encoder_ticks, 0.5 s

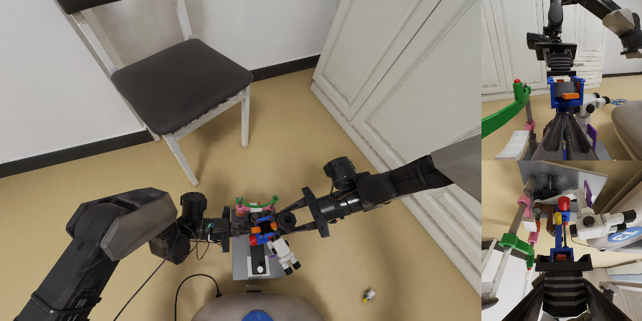R joints 17 127 -74 5 53 95, 333 -80 338, -18 86 -48, -98 -20 1, 42. L joints -22 151 -65 -68 -61 45, 324 9 270, 0 -98 -19, -100 0 1, 2. Camera 230 40 823, 51 0 -86, -1 -100 0
2241,3488,1207,2107,2655,3125,42,1801,3762,1309,1276,1349,2557,2

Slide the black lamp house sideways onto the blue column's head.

2256,3489,1217,2078,2641,3146,26,1801,3762,1309,1276,1349,2557,2
